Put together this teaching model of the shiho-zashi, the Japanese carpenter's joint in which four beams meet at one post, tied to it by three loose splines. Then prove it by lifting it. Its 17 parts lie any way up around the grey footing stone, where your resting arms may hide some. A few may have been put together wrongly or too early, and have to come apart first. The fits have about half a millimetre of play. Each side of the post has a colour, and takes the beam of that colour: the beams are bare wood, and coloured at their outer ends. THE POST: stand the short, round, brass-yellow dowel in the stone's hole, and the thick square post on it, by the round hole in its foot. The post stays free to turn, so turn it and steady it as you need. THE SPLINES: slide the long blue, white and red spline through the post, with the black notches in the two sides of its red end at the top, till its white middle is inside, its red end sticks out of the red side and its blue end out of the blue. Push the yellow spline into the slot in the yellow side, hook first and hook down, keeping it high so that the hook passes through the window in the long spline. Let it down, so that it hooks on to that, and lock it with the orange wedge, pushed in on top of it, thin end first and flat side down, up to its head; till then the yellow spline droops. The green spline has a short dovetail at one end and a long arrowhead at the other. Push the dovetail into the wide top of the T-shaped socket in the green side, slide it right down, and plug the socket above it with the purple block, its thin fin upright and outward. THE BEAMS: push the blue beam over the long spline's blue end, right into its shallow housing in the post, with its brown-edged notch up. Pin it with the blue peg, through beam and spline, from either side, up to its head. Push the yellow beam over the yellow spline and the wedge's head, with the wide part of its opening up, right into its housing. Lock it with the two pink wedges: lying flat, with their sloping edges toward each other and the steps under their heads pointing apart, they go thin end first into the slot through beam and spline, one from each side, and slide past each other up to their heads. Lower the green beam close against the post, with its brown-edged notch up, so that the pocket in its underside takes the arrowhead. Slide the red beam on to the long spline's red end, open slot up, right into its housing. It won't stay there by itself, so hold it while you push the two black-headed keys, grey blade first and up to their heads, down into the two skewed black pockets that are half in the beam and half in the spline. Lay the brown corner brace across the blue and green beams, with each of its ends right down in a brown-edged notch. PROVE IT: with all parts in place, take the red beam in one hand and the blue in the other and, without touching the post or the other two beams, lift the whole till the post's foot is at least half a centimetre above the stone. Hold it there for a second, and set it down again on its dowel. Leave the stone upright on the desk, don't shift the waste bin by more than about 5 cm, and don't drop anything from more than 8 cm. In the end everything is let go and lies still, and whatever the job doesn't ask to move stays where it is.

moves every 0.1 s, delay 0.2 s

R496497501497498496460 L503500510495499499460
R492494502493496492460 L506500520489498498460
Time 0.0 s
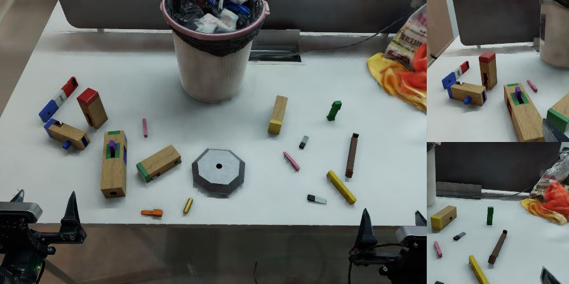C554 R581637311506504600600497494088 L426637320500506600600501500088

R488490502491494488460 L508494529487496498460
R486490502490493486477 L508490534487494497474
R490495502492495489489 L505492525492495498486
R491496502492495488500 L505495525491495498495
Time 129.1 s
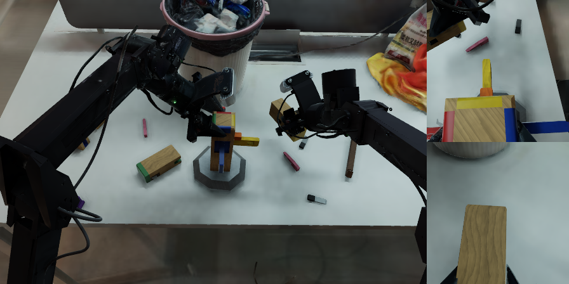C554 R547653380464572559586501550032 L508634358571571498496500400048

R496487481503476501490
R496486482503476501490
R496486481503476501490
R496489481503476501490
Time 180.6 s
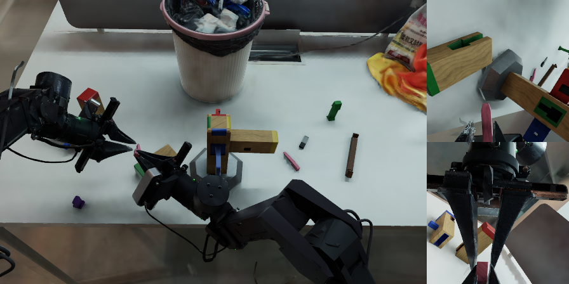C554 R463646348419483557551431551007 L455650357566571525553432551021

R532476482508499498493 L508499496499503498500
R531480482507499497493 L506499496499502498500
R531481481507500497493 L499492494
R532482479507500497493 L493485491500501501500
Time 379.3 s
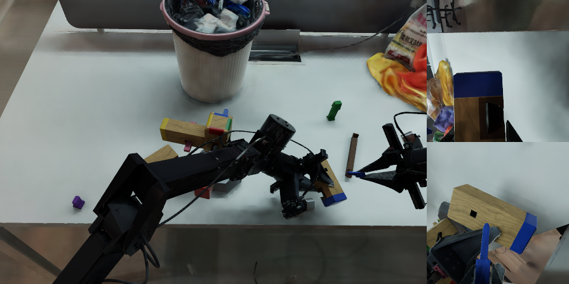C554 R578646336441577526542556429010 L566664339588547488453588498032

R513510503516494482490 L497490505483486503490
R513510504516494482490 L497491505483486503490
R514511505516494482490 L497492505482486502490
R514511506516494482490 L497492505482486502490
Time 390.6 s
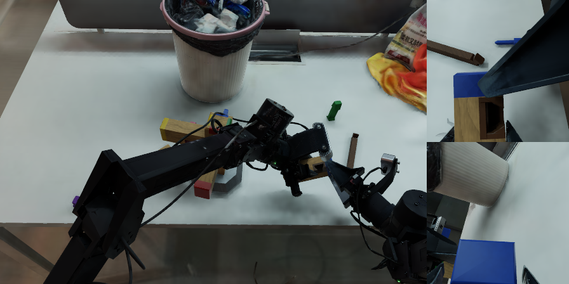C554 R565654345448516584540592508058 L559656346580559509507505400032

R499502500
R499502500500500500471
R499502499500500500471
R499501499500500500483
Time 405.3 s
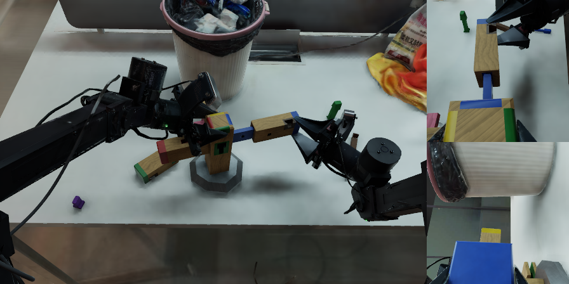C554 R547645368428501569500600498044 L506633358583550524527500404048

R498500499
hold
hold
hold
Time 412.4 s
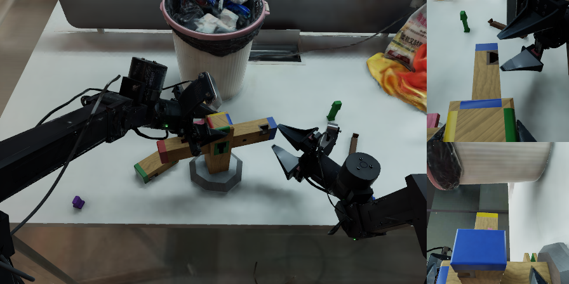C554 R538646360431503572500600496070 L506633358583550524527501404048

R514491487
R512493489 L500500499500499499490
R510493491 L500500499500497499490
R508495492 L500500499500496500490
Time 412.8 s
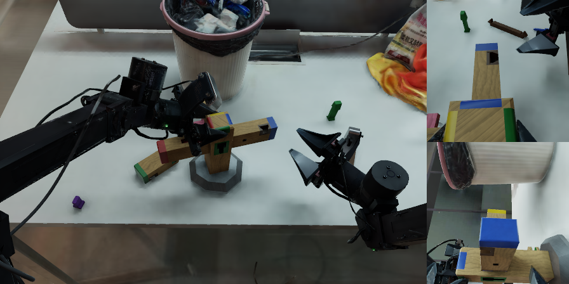C554 R546642354431501572500600498070 L506633358583550524528501404048

R506497493 L500500500499496501490
R505498494 L499500501499496501490
R505498495 L499500500499497501490
R503498496
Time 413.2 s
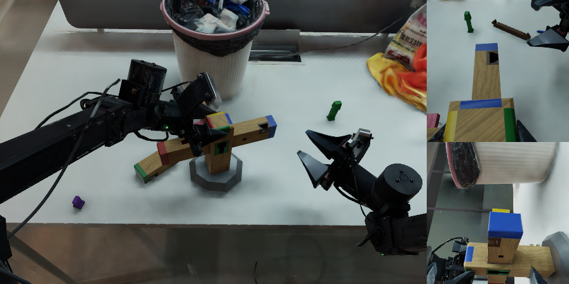C554 R549640352431501572500600499070 L506633358583549527531500405048

R501499497 L499500499500491500490
R500500498 L499500499500484500490
R499501498 L498501501499479500490
R499501498 L499500502498478499490
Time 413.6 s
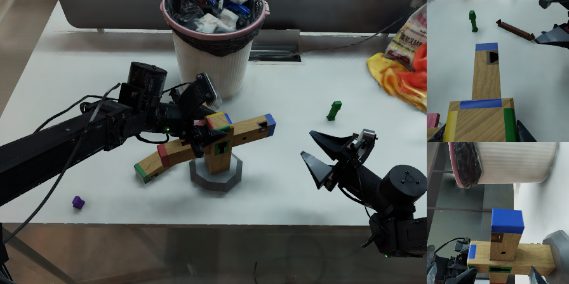C554 R550639351431501572500600499070 L506633358581549533537501407048

L499501502498478499490
L498501502498477499490
L497501502498477499490
L497501501498478498490
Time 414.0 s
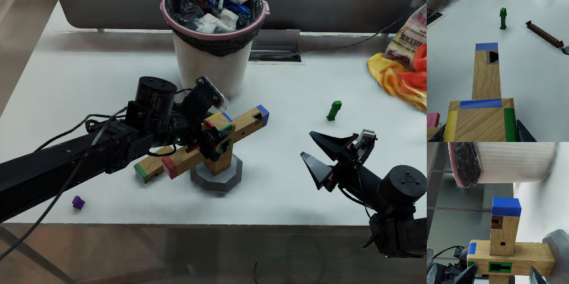C554 R550639350430501572500600499070 L506633358569550553560501420048

L498501501499478498490
L498501500498479498490
L498502500498478498490
L498502499498479498490
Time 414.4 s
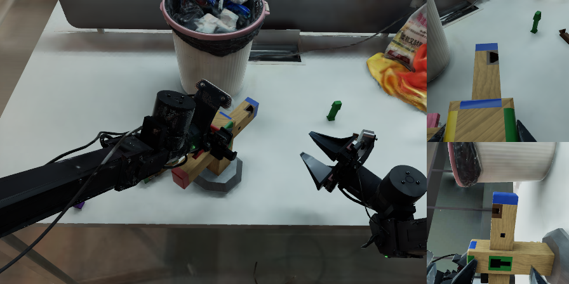C554 R550639350430501572500600498070 L506633358552549570580501440048

L498501500498479498490
L499502499498479498490
L499501499498479498490
L498502499498479498490
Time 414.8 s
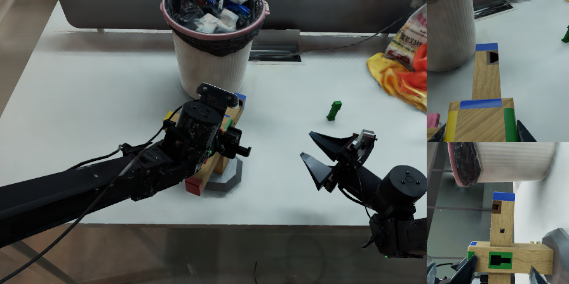C554 R550639350430501572500600498070 L505633359531549581593501463048

L499502498498479498490
L499502498499479498490
L499501498499479498490
L499501498498480498490
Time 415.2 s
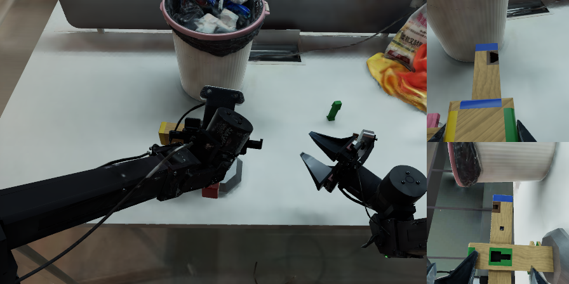C554 R550639350430501572500600498070 L505633359508549587600501490048

L499502498498480498490
L498502497499479497490
L498502497499479498490
L498501497499480497490
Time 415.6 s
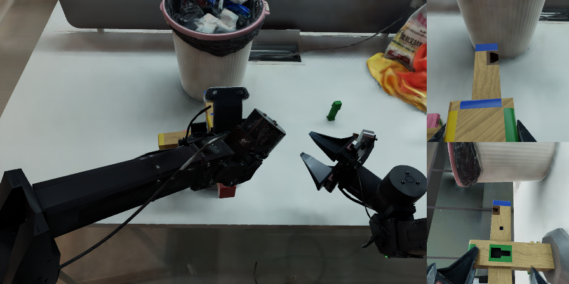C554 R550639350430501572500600498070 L504633359485549586599501517048

L498501496499482497490
L498502496500484497490
L498501496500487497490
L498501497500490498490
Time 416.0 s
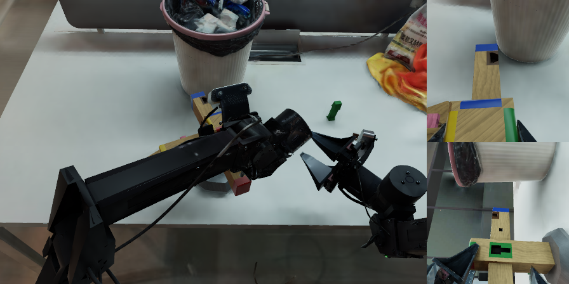C554 R550639350430501572500600498070 L504633359465549579592501540048

L499501497500494497490
L500501497500497498490
L500501497
L501501498
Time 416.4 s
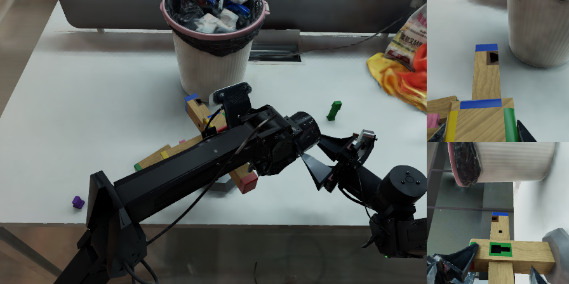C554 R550639350430501572500600498070 L504633359457549576587500550048

L501501498
L501501498
hold
hold
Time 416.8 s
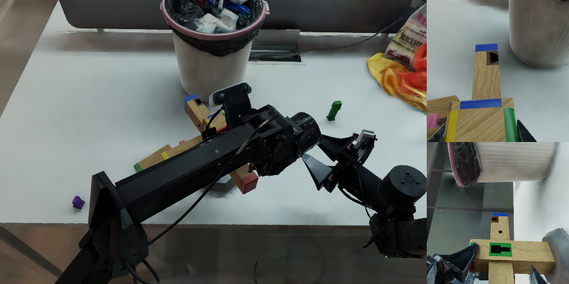C554 R550639350430501572500600498070 L503633358456548576586500550048

hold
L500500500
L500500501500500500490
L500500500500500501528
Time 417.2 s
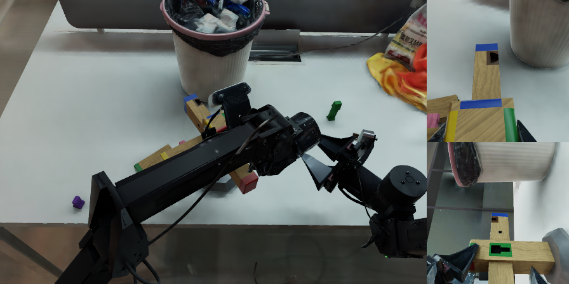C554 R550639350430501572500600498070 L503633358456549575586500551048

L501500500500500501528
L500500500500500501521
hold
hold
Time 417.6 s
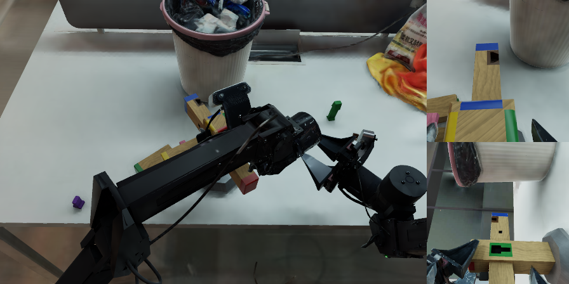C554 R550639350430501572500600498070 L504633359456549575586499551073

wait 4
L499486498500501499500
L500474495500502497500
R493495506501499495460 L494471493500506491500
R486490512502497490460 L488474491498509485500
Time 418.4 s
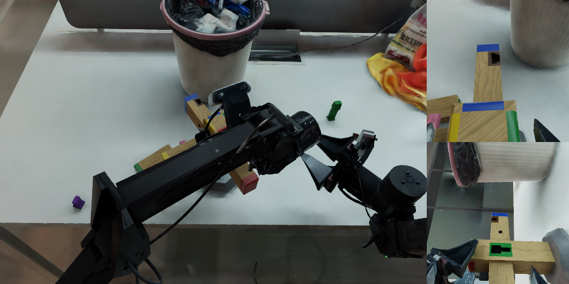C554 R550639350430501572500600498070 L503631358456549575586500551074

R480482515504496485471 L488476494499511481460
R478480515503496482491 L489479497500510482460
R483485512502497485500 L495487498500509486461
R483485507502497486500 L497487497500509487481
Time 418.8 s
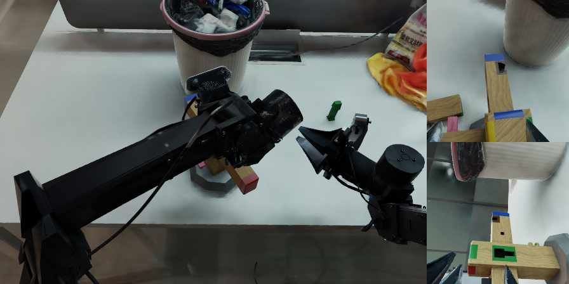C554 R545633354427507568512599502030 L497622355471557577590487542052

R481481505502497485500 L496486496499510486493
R481477503504496486500 L496484497500508487500
R482478499504496485500 L495484498500508486500
R481479496503495484500 L495488496499509485500
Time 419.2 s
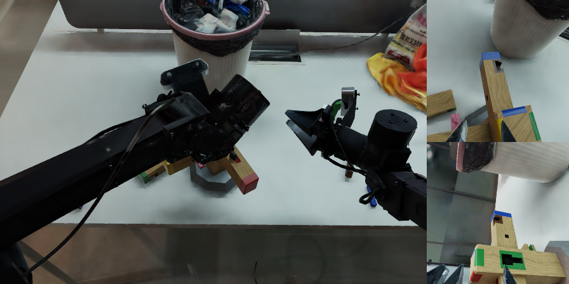C554 R538624358426518565529596506029 L493618353488562578591475534024

R482479495503495486500 L498488496500509486500
R482480492503495485500 L498487497501509486500
R480481489503494483500 L498490497500510485500
R482482489504495486500 L501491497500509487500
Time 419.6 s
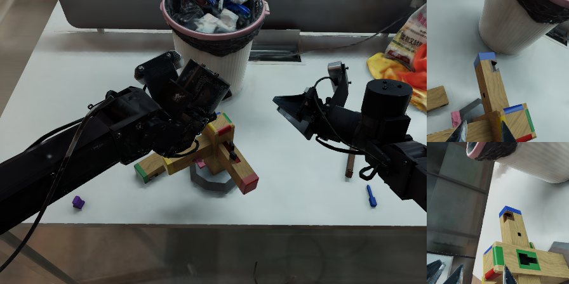C554 R531615357426529561544589512029 L489614351504564577588462527024

R482484486504494486500 L501491499501509486500
R480485484504493483500 L501493498500511484500
R484488487503494487500 L502493500500509487500
R484494486503494486500 L504493502501510485500
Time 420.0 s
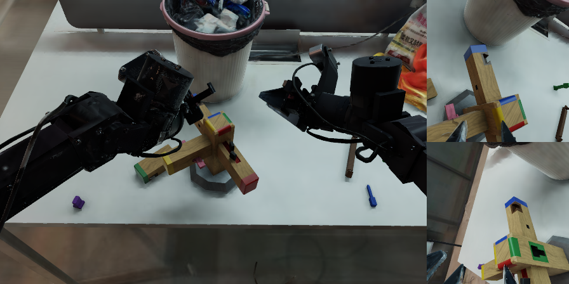C554 R523607352428540557558579519029 L486613350521564574584449521024

R482497484502493483500 L505498501501512483500
R477498480504491480500 L503500504501513481500
R480505481504491479500 L505500506502514480500
R483518484502493477500 L505504508502514479500
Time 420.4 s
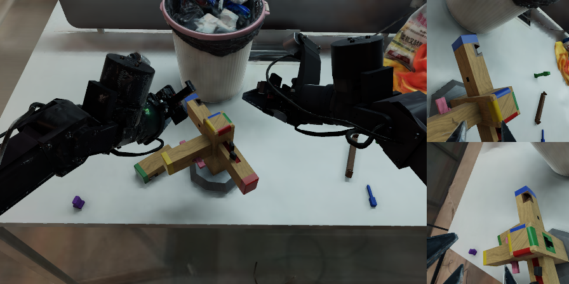C554 R515603347431551552569566528029 L484614350539561569575436515024

R485523488502493477500 L505507509502514479500
R487531492502494477500 L505510510502514480500
R489537495503495478500 L504513511502514480500
R494526498502497485500 L504507507502510486500
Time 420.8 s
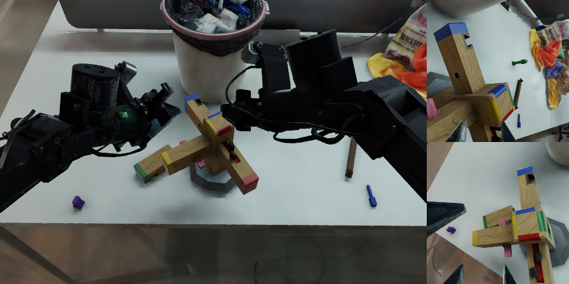C554 R507608341442567546581545537029 L483620353560552561560420508024

R494526500502498487500 L503506506503509487500
R492530500502497485500 L502508506503510485500
R490531499502497485500 L499513506502509486500
R491533498502496485500 L498515503502510485500
